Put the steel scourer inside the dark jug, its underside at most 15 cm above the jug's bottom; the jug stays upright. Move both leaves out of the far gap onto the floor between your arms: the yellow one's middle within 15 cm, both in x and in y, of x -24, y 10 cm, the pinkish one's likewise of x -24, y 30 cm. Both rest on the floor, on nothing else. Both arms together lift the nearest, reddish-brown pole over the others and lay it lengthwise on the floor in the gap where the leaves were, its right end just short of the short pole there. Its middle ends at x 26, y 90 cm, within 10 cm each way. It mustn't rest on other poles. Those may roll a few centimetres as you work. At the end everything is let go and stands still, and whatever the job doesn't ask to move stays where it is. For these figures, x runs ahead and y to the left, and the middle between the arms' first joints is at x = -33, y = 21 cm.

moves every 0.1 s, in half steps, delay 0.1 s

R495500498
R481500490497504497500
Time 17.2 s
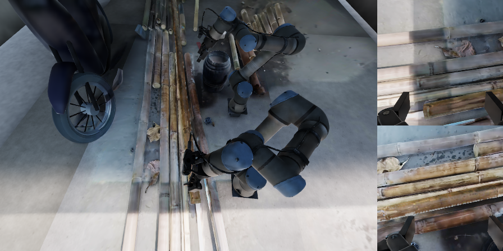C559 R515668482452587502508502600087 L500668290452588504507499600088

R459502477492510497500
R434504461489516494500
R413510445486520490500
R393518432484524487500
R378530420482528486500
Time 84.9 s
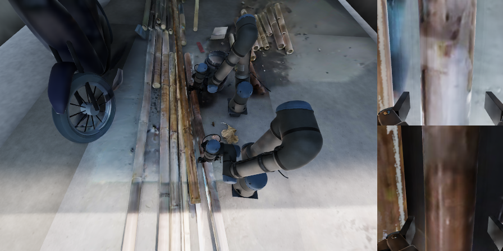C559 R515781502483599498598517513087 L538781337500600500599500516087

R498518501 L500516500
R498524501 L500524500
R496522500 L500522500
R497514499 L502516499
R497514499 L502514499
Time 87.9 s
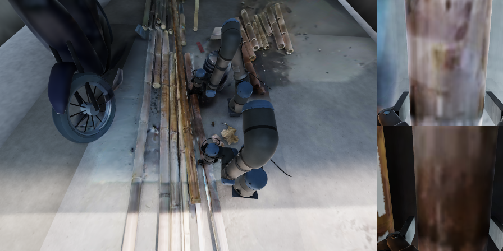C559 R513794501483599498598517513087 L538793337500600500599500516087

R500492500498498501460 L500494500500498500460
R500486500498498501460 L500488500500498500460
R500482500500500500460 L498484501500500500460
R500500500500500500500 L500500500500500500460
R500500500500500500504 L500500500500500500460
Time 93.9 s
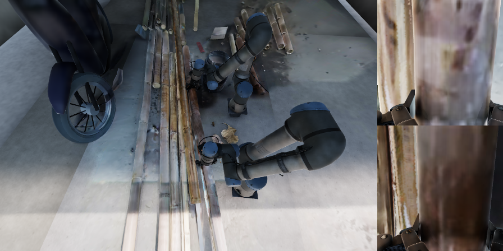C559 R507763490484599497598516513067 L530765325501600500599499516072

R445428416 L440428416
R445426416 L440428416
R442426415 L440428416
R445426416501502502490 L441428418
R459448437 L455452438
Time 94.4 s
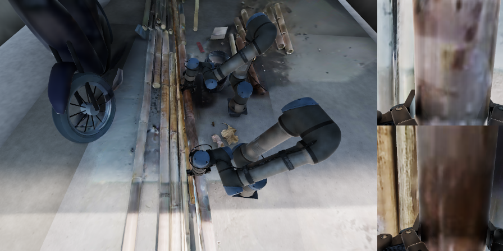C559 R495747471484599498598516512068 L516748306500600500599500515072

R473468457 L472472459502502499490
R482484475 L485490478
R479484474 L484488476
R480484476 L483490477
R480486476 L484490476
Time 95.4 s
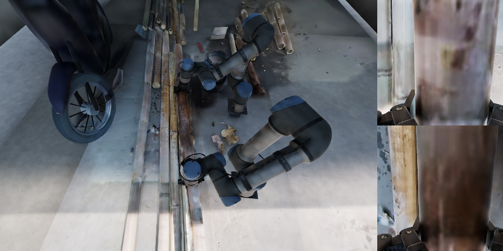C559 R486739457484599498598516512067 L506740292500600501599500514072

R479500472 L481504473
R479502472 L481506473
R479502472 L481504473
R480502471 L479504474
R482502475 L483504479
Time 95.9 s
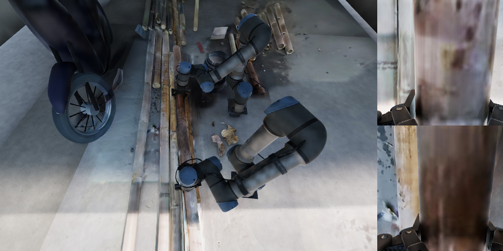C559 R482740451484599498598516511067 L502741286500600501599500514071

R482502475 L483506479
R482506475498502501490 L483508477
R480506471 L481508473
R480508471 L481510473
R479506472 L482508475500502500490
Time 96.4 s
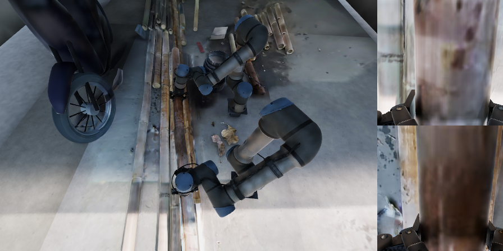C559 R479741445484599497598516511067 L498742279500600500599500514072

R479506474 L480510476
R479506474 L482508475
R482504475 L485508478
R480504476 L485508478
R482504475 L483510479
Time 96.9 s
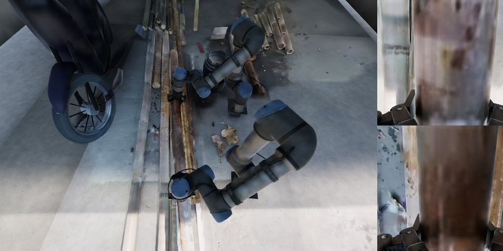C559 R475743440484599497598516510067 L494743274500600500599500513071

R479506472 L482510475
R479506472 L481510473
R479506472 L481510473
R480506471 L482510475
R481506473 L482508475
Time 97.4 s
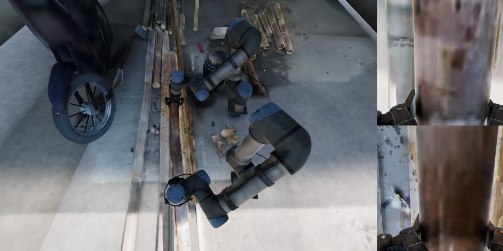C559 R471744434484599497598516510067 L490746268500600500599500513071

R483506477 L485508478
R482506475 L483508477
R482506475 L483508477
R479506472 L481508473
R481508473 L482510475
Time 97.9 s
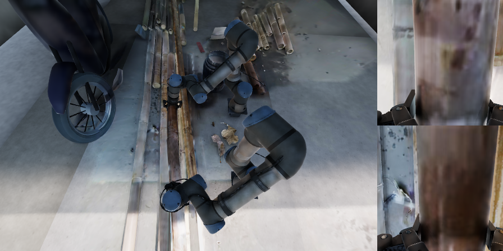C559 R468746428484599497598516510067 L486747263500600500599500513071

R479508472 L481510473
R481508473500502500490 L479510474
R480506471 L481510473
R484506476 L483508479
R483506477 L485508478
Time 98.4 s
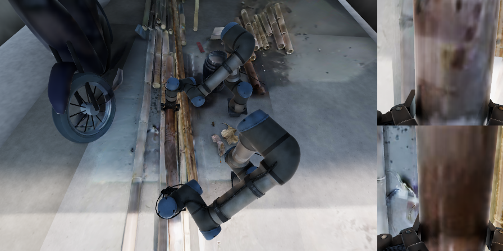C559 R464748422484599498598516510067 L482749257500600500599500513071

R482506475 L483508477
R480508471 L481510473502502499490
R481508473 L482510475
R481508473 L482510475
R479506474 L482510475
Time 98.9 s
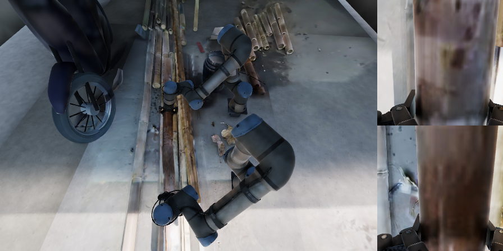C559 R461749417484599497598516510067 L478750251500600501599500513071

R479506474 L482510475
R483506477 L485510478
R483508477 L485510478
R482508475 L483510477
R481508473 L481508473
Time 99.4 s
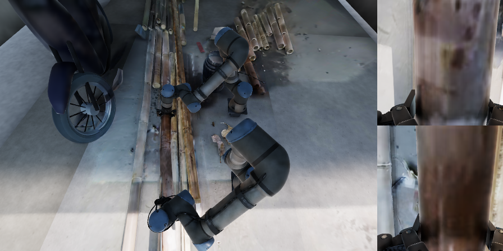C559 R457751411484599497598516510067 L474752245500600501599500512071

R481508473 L482510475
R481508473 L482510475
R481508473501502502490 L482510475
R481508473 L481510473
R484506476 L485508478
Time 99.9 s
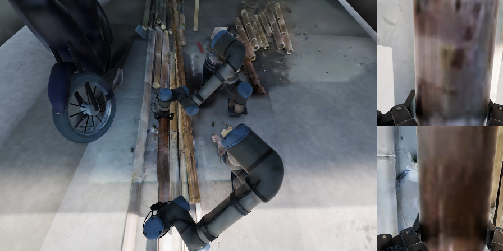C559 R454753405483599498598517509067 L470754239500600501599500512071

R480506476 L485510478
R482506475 L485510478
R479508474 L482512475499502498490
R481508473 L482510475
R481506473 L482510475
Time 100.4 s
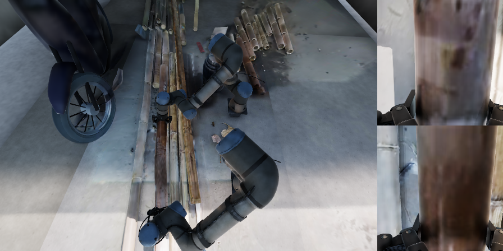C559 R450755400483599498598517509067 L466755234500600500599500512071

R481508473 L482510475
R481508473 L484512474
R482508475 L485510478
R483506477 L485510478
R483506477 L485510478
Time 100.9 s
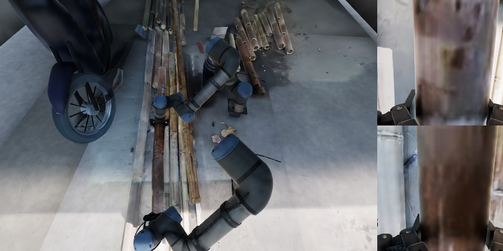C559 R446756394483599498598517509067 L462757228500600500599500511071

R481508473 L484510474
R481508473 L484510474
R481508473 L482510475
R481508473 L482510475
R481508473 L482510475
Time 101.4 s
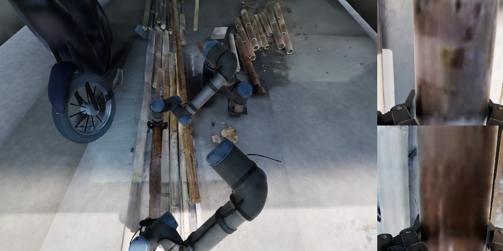C559 R442758389483599498598517509067 L458759223500600500599500511071

R484508476500502500490 L485510478
R484508476 L485510478
R484508474 L484510476
R480508471 L481510473
R481508473 L482512475
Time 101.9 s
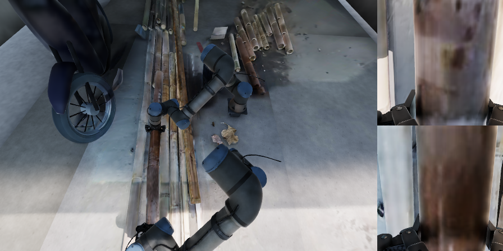C559 R439760383483599498598517508067 L454760217501600500599499511071

R481510473 L482510475
R481510473 L484510474
R483510472 L484510474
R484508476 L485510478
R485508478 L483510479502502499490
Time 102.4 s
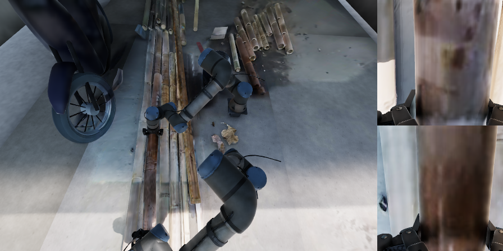C559 R436761378483599498598517508067 L450762212501600500599499511071

R483508477 L484512476
R481510473 L482512475
R481510473 L484514474
R481512473 L482512475
R484512474 L484514474
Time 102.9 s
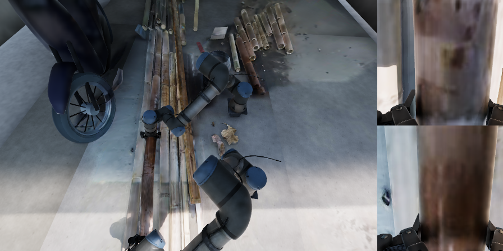C559 R432763372483599498598517508067 L446764206501600500599499510071

R482512475 L483512477
R485510478 L486510480
R487516483 L490518485
R491526488 L494528490
R492532490 L495534491
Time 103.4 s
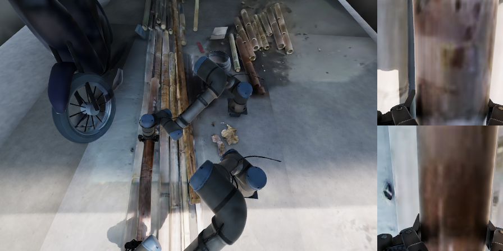C559 R429766368483599498598517508067 L443767201501600501599499510071

R491532488 L494534490
R491532488 L494532490
R492532490 L495534491
R492532490 L493532492
R495520493 L496524495
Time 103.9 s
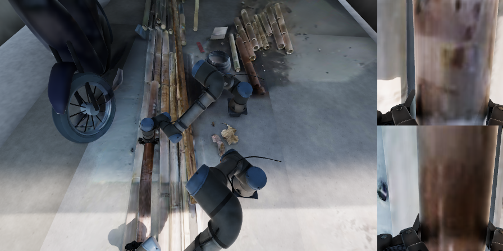C559 R428774365483599498598517508067 L441774199501600501599499510071

R496522495 L497524497
R497524499 L500526500
R497534499 L500534500
R500532500 L503534501
R500530500 L503532501
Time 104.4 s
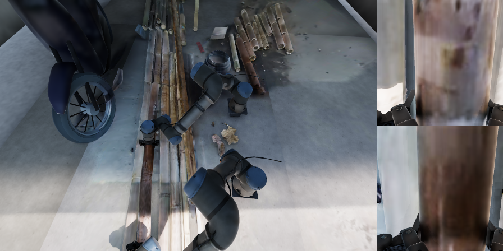C559 R427779365483599498598517508067 L441780199501600500599499510071

R500528500 L503528501
R500526500 L503526501
R500524500 L503524501
R500520500 L503522501
R498514501 L501514502
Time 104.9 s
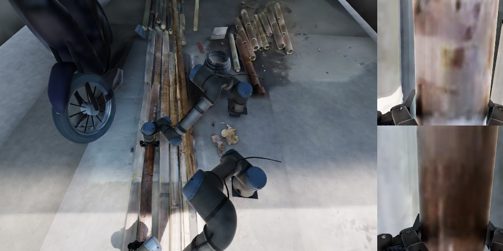C559 R428784365483599498598517508067 L441784199501600500599499510071

R498512501 L501514502
R498514501 L503514501
R498516501 L503518501
R498514501 L503516501
R500512500 L501514502
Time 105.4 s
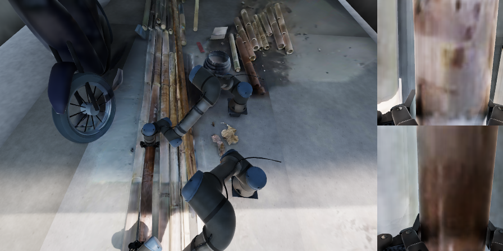C559 R427787365483599498598517508067 L441787199501600500599499510071

R500512500 L501512502
R498512501 L501512502
R498510501 L501512502
R498510501 L501512504
R498508501 L501510502
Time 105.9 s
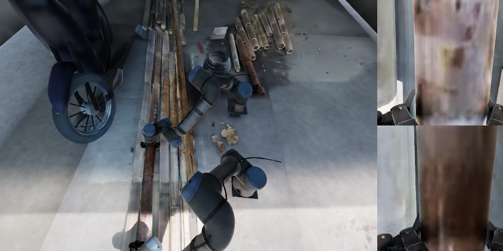C559 R428788365483599498598517508067 L441789199501600500599499510071

R498508501 L501510502
R498508501 L501510502
R498508501 L501508502
R498508501 L501508502
R498508501 L501508502
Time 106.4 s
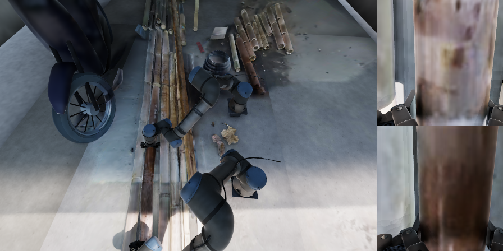C559 R427790365483599498598517508067 L441790199501600500599499510071

R499508503 L501510504
R499508503 L501510504
R498508501 L501510504
R498508501 L501510502
R498506501 L501508502
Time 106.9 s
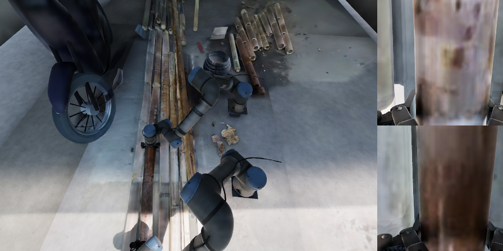C559 R428791365483599498598517508067 L441791199501600500599499510071

L501506502
L501504502
hold
hold
hold
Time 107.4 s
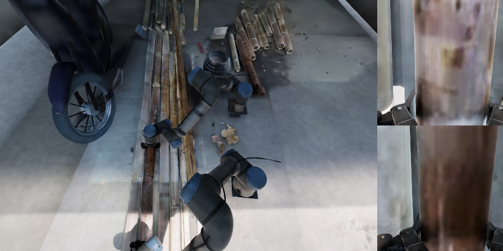C559 R428792365483599498598517508067 L441792199501600501599499510071

hold
hold
R500498500500502500514 L501500502500500500514
R500498500500502500509 L501500502500500500512
R500498500500502500509 L501498502500500500512
R500498500500500500505 L503498501500500500508
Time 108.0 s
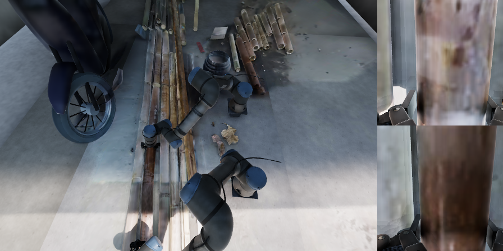C559 R427791365483599498598517507074 L441792199501600501599499510079

R502480499 L503480501
R500462500 L501462502
R502432499 L500432500
R500416500 L499416498
R500392504 L499396503
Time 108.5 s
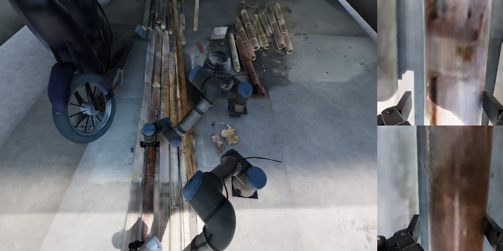C559 R427782365483599498598517507076 L441782199501600501599499510083

R499384509 L498386507
R499382526 L497384527
R499388541 L495390543
R498402550 L494404552
R498416550 L495416549
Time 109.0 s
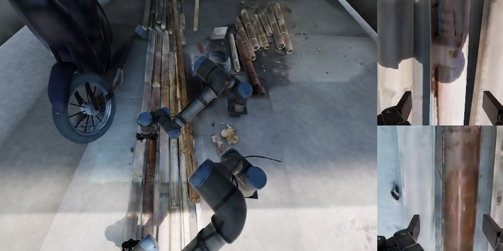C559 R427757371483598498598517507076 L441758205501600501599499510083

R499452530 L496450529
R501478515 L499478513
hold
hold
hold
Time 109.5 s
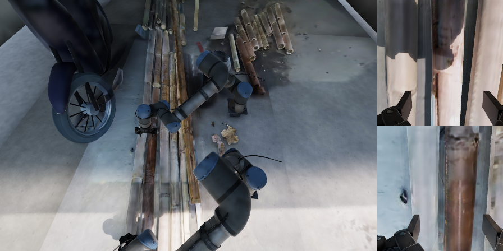C559 R426751375483599498598517507076 L440752209501600500599499510083

hold
hold
hold
hold
hold
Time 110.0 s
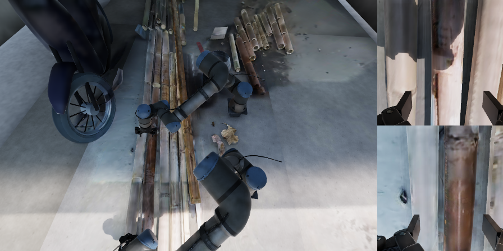C559 R427751375483599498598517507076 L440752209501600501599499510083

hold
hold
hold
hold
hold
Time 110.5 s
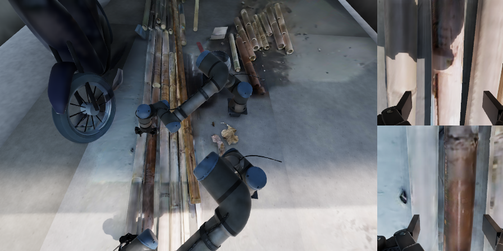C559 R427751375483599498598517507076 L440752209501600501599499510083

done
